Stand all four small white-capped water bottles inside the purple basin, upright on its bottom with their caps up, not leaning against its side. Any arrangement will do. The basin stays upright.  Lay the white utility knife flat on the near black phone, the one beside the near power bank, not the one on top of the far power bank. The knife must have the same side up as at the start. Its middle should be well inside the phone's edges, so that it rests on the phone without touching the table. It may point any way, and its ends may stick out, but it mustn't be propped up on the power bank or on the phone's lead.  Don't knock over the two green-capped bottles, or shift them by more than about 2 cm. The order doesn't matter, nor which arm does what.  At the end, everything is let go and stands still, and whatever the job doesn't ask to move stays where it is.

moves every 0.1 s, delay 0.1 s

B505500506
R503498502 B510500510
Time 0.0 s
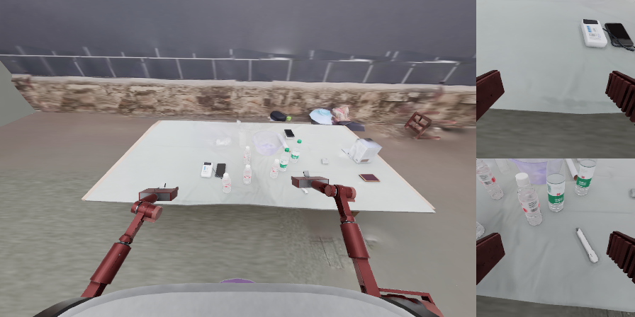C541 R597679409498561579600500503092e606652260 L398689394499560580600501501093e396655243 E500541

R503498502 B515500514
B518500516
B520500517
R501498501 B520500518
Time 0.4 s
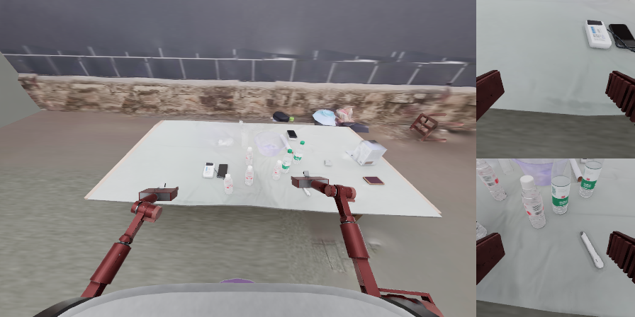C541 R595679413498561579600500503092e604652264 L396688398499560580600501501093e394655247 E500541

B520500518
B520500518
B520500518
B521500518
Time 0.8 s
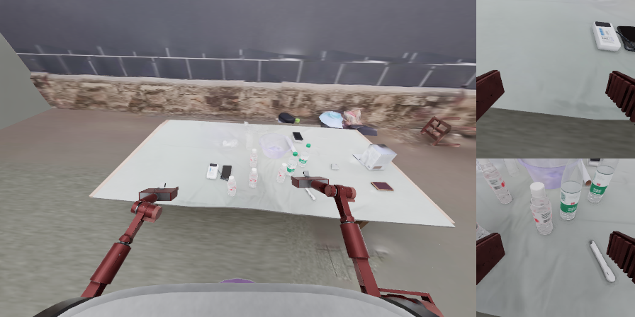C541 R596677414498561579600500502092e605650265 L397686401499560580600501501093e395653249 E500541

B521500518
B521500518
B521501518
B520501518
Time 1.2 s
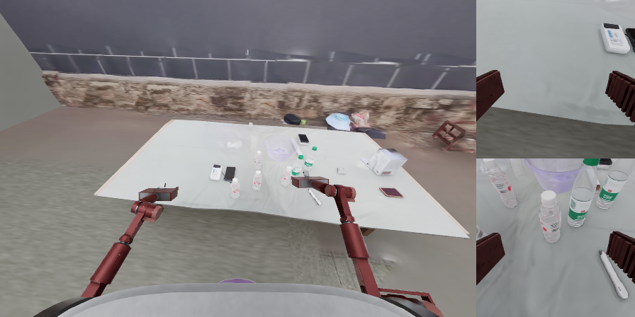C541 R595678414498561579600500503092e604652265 L396688399498560580600501501093e394654248 E500541

B520501518
B520501518
B520501518
B521501518
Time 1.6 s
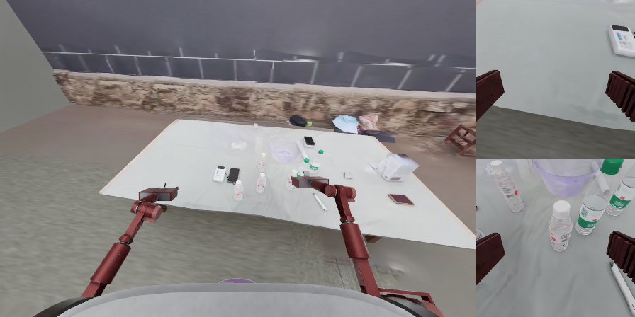C541 R595676415497561579600500503092e605650266 L396686399498560580600501502093e395652248 E500541

B521501518
B521501518
B521502519
B521502519
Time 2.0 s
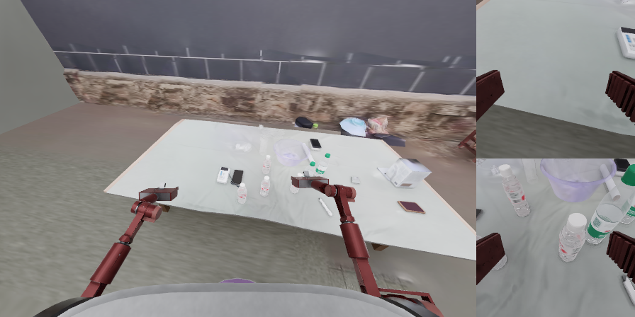C541 R593683415498561579600500502092e601656266 L394693402499560580600501501093e391659250 E500541

B520502518
B520501518
B520501518
B521501518
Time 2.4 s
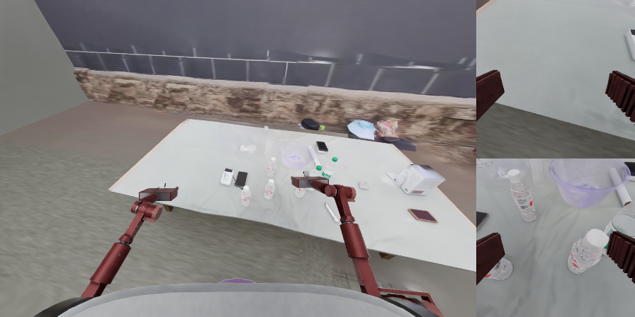C541 R595683414498561579600500503092e604656265 L396692399499560580600501501093e394659248 E500541

B521501518
B521501518
B521501518
B521501518
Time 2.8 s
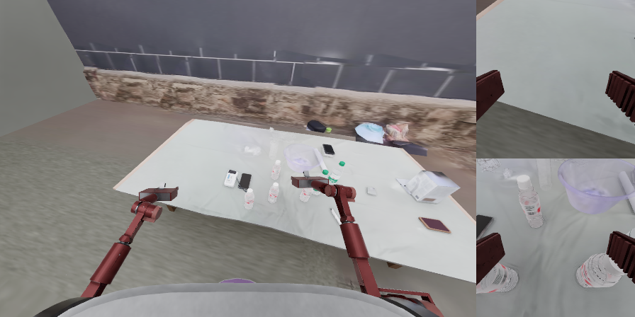C540 R596677418496561579600500505092e609650269 L398686399497560580600501503093e399653248 E500541

B521501518
B521501518
B520501518
B520501518
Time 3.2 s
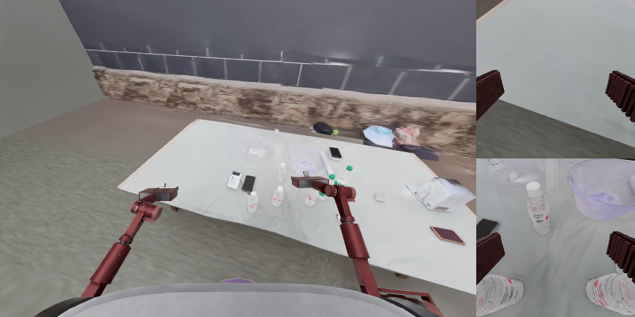C541 R595680412498561579600500503092e604653263 L396689398499560580600501501093e394656246 E500541

B520501519
B521501518
B521501518
B521501518
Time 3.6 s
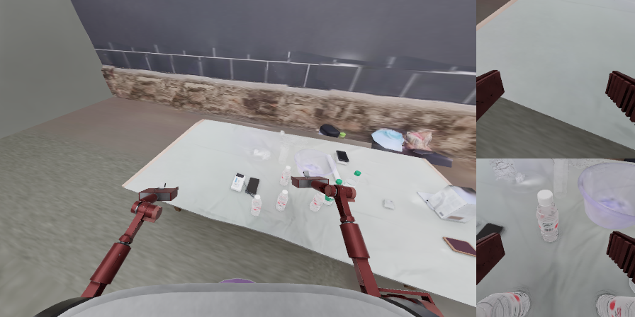C541 R599679412498561579600500503092e608653262 L400689397499560580600501501093e398655246 E500541

B521501518
B521501518
B521501518
B521501518
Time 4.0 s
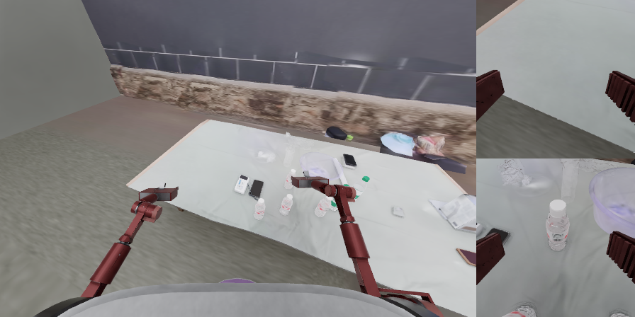C541 R597677414498561579600500502092e605651264 L398687400499560580600501501093e395653249 E500541

B521501518
B520501518
B520501518
B520501518
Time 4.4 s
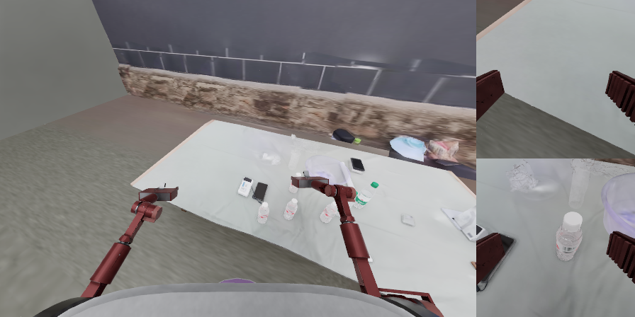C541 R596679412498561579600500503092e606653263 L398689398499560580600501501093e396655247 E500541

B521500518
B521500518
B521500519
B521501519
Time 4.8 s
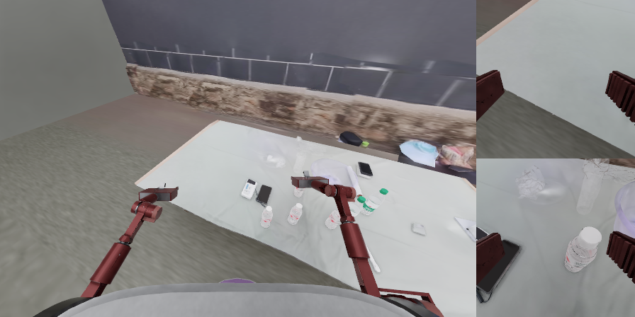C540 R596675412498561579600500503092e605648263 L397684397499560580600501501093e395651246 E500541

B521501518
B521501518
B521501518
B521501518
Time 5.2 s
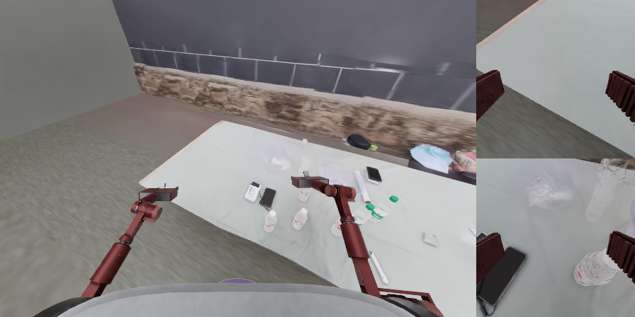C540 R598676413498561579600500503092e607650264 L399686399499560580600501501093e397652248 E500541

B521501518
B521500518
B521500518
B521500518
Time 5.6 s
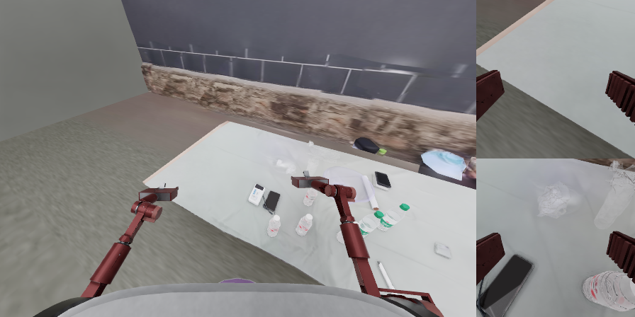C541 R594674414498561579600500503092e603647265 L395683400499560580600501501093e393650249 E500541

B521501518
B521501518
B521501518
B521501518
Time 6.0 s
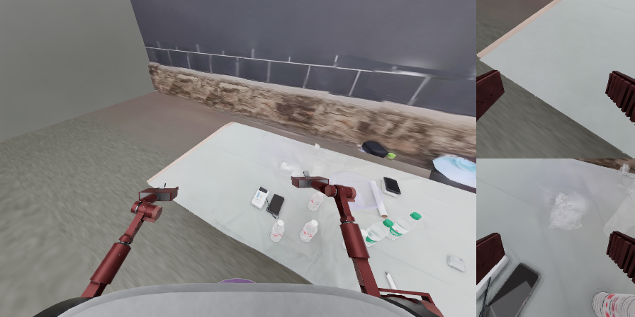C541 R597677413497561579600500503092e608651264 L399687397498560580600501502093e398653245 E500541

B521500518
B521500519
B521500519
B521500519
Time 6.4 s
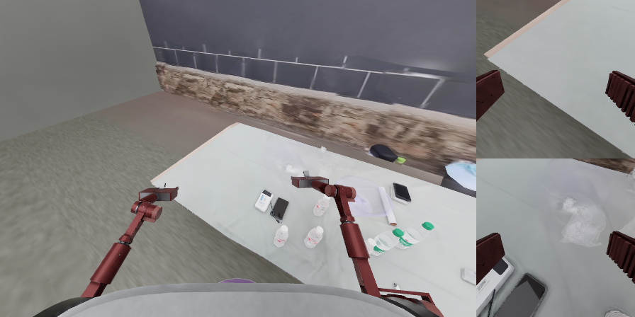C542 R595681411498561579600500503092e605654262 L397690396498560580600501501093e395656244 E500541

B521501518
B521501518
B521501518
B516500513
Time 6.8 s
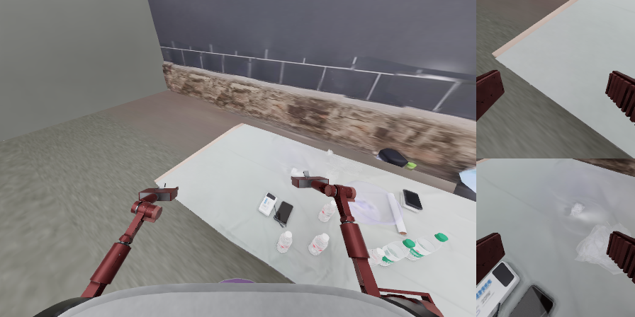C540 R594677413498561579600500503092e604650264 L395687399499560580600501501093e394653247 E500541

B511500509
B506500505
hold
hold
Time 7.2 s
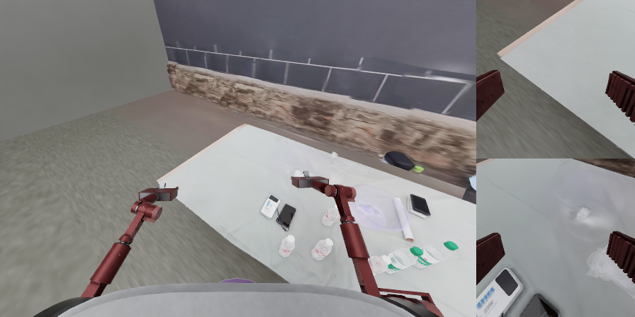C541 R593677410499561579600500501092e600650260 L394687398500560580600501500093e389653247 E499542

hold
E300535
E300535
E341515
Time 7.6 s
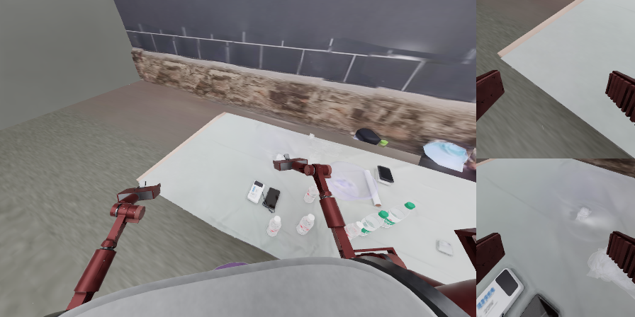C545 R565680423486561578598500518092e597653277 L371690378487560579599501516093e392656229 E488545

E411501
E475500
hold
hold
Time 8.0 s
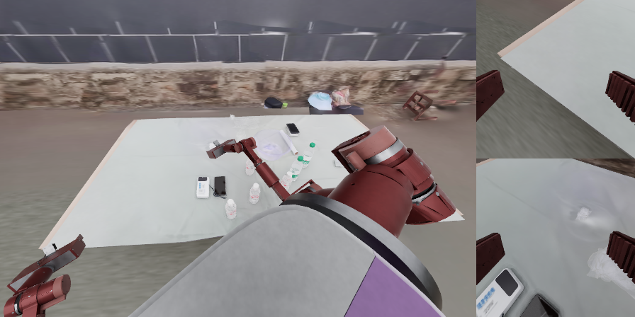C547 R460675432448561559575500566092e563648324 L317685293448560560576501565093e413651176 E460548

R509500496499501500500
R517499493499502499500
R534499487497506497500
R549499481495510496500
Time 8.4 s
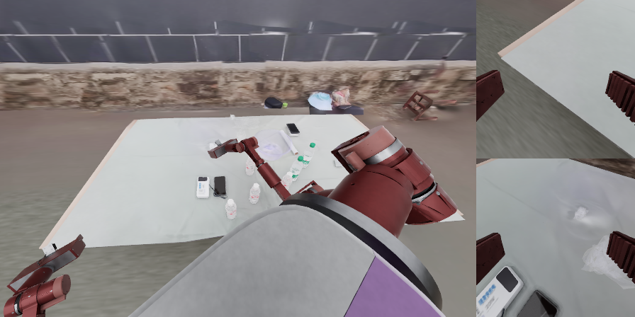C547 R465673430450562560577500564092e565649321 L317685293448560560576501565093e413651176 E460548

R559499477492514495486
R563500475490517494486
R564500474490517494483
R564500473490517495487
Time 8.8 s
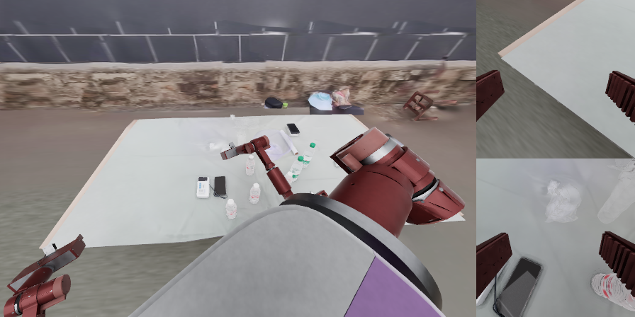C547 R490673421468573561589500546074e571651312 L317685293448560560576501565093e413651176 E460548

R560501475491515496495
R555501477493512497500
R540501484495508499500
R526501490497504499500
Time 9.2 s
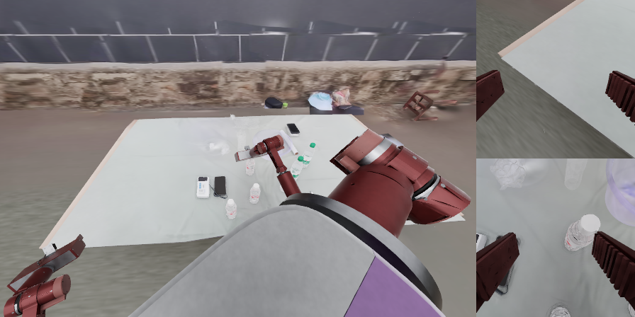C547 R513673411484581556596500528065e576652305 L317685293448560560576501565093e413651176 E460548

R512500495
R503500499
hold
hold
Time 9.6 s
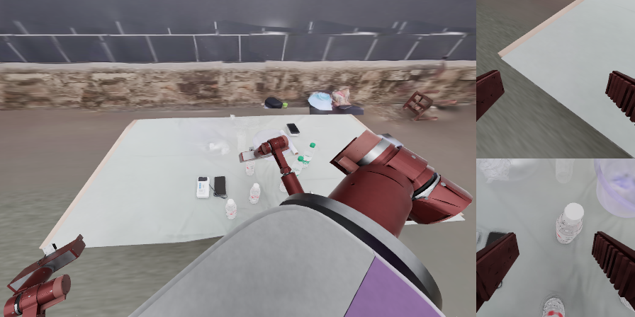C547 R518673410486582555597500525065e578652303 L317685293448560560576501565093e413651176 E460548

R505502505
R509503511
R511511521500500500494
R511519528500500500494
R506526528500500500495
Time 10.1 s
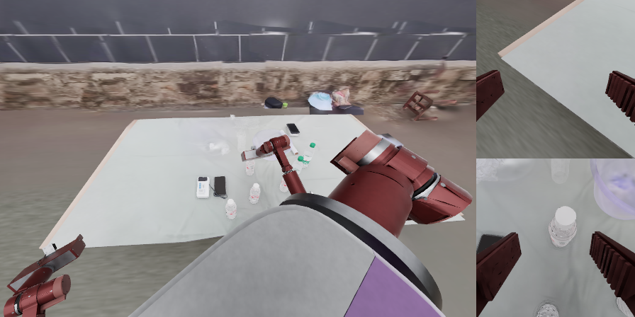C547 R522677416486582555597500525060e580651305 L317685293448560560576501565093e413651176 E460548

R500530526
R498525519
R498518513
R498512508
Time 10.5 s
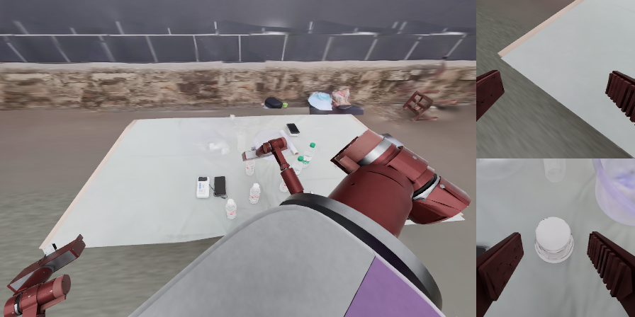C547 R522687425486582555597500525057e580651309 L317685293448560560576501565093e413651176 E460548

R499508505
R499503503500500500460
R500501501500500500460
R500501500500500500465
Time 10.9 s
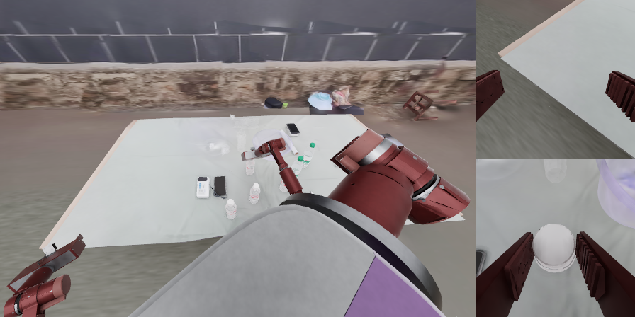C547 R522690427486582555597500525034e579651310 L317685293448560560576501565093e413651176 E460548

R500500500500500500469
R500500500500500500469
R500500500500500500469
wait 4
R500492500
R500483500
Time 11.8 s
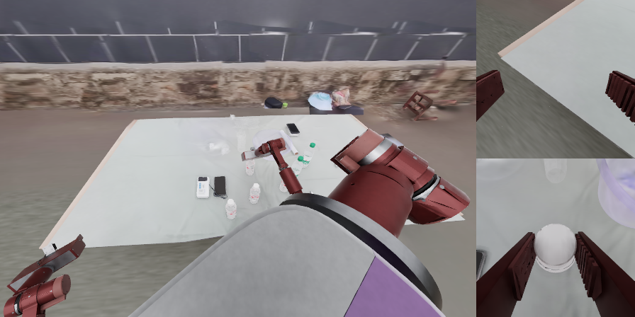C547 R522690427486582555597500525032e579651311 L317685293448560560576501565093e413651176 E460548

R501466499
R500451500
R501441504
R503437506
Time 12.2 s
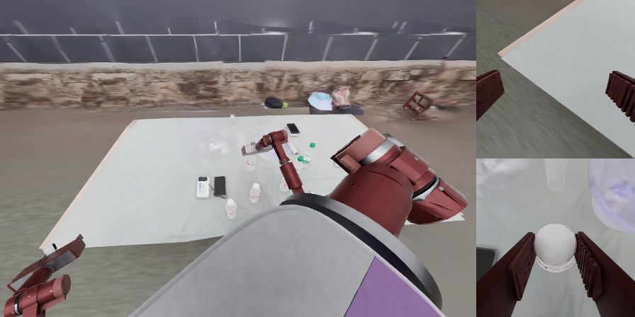C547 R522675426486583554597500525032e577650316 L317685293448560560576501565093e413651176 E460548

R512445515501502501490
R519455522
R530471532501505500490
R539483541501507500490
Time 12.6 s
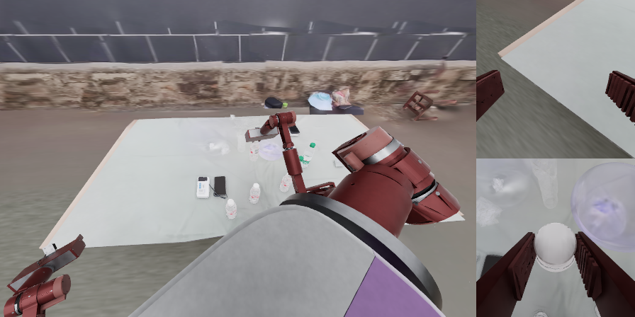C547 R528654434487582555597500523032e575646329 L317685293448560560576501565093e413651176 E460548

R544493546500508500490
R546497548500509500490
R546498548500510500490
R546498548500510500490
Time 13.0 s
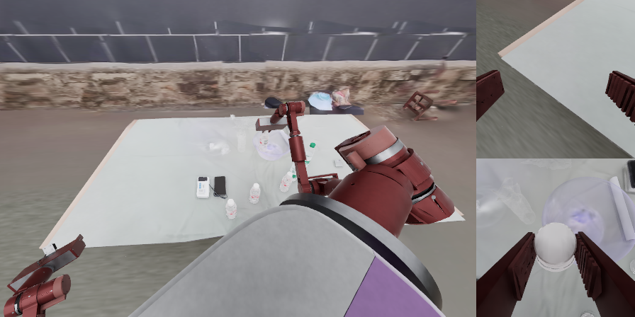C547 R546652453494583556599500511032e577641340 L317685293448560560576501565093e413651176 E460548

R542500544500508500490
R539501541501506500490
R528504529501504500490
R517505517
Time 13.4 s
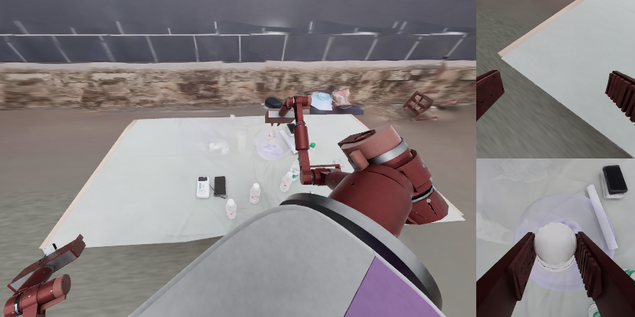C547 R562653470500582557600500500032e580635350 L317685293448560560576501565093e413651176 E460548

R507504507
R502501502
hold
hold
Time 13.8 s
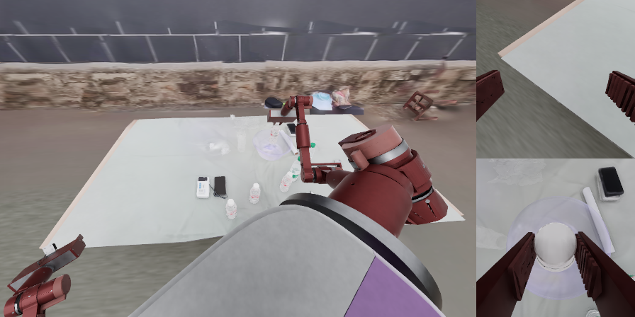C547 R565654473501582557600500499032e581634351 L317685293448560560576501565093e413651176 E460548

R504502506
R507504512
R514511522
R518517530
R518525529
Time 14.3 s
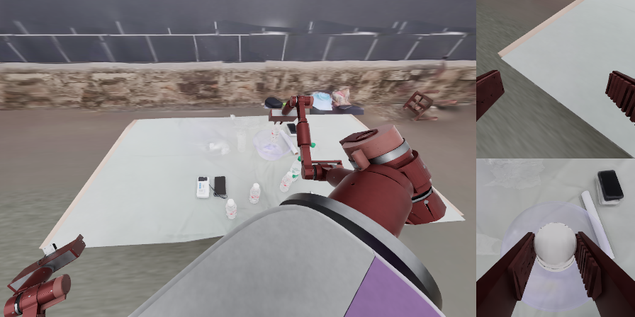C547 R569657480500582557600500499032e582632354 L317685293448560560576501565093e413651176 E460548

R517532526
R512539519
R508543513
R504543506
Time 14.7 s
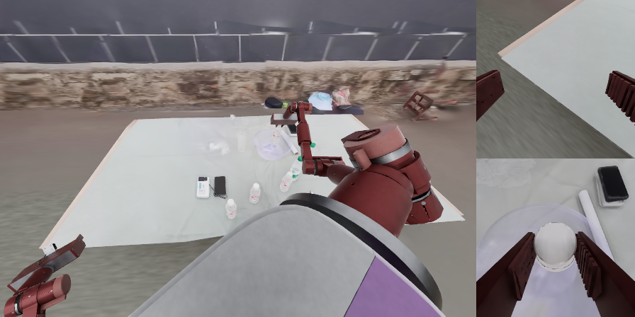C547 R575672490501582557600500499032e582629357 L317685293448560560576501565093e413651176 E460548

R502542502
R500532501
R499524500
R500515500
